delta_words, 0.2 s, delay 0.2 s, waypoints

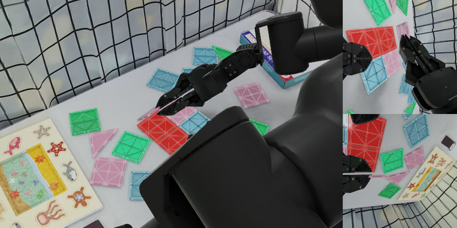R -27 798 682, -78 61 -12, -56 -60 57, 6. L 53 851 619, -37 46 81, 91 0 41, 0. Camera 872, 0 77 64, 100 0 0

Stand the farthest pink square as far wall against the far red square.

R left 6 down 12 away 4 ccw 1 close 6 L down 2 near 2 tipaway 0
